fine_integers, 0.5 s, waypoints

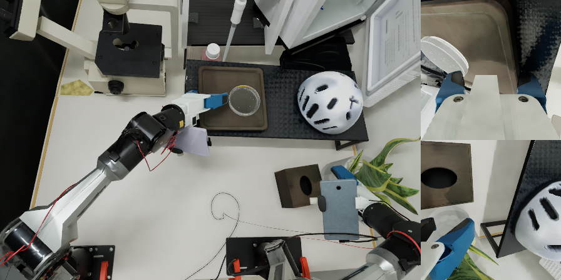R 212 -469 142, 47 -5 -88, 87 19 45, 56. L 448 -97 184, 48 -52 -71, 25 85 -45, 75. Camera 152 -5 854, 24 -13 -96, -3 -99 13
21165,-46911,14239,17386,20770,3762,5586,44823,-9727,18404,1579,24736,-7056,7491

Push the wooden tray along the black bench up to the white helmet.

19790,-48572,13517,18242,19980,3573,5581,44830,-9726,18922,1493,24601,-7209,7505
